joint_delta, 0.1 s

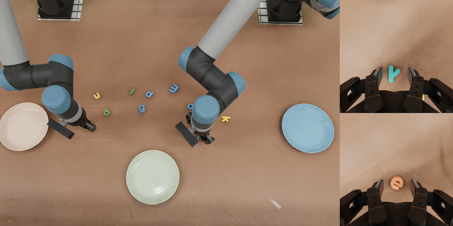R joints -172 -56 101 -134 -90 38, 589 -306 31, 0 0 -100, -50 -87 0, 48. L joints -223 -47 82 -125 -90 6, 610 136 30, 0 1 -100, -76 -65 0, 46. Camera 876 51 1055, -32 -3 -95, -3 100 -2

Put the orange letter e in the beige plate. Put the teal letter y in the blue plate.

R500507502492500500499 L502505502493500501501
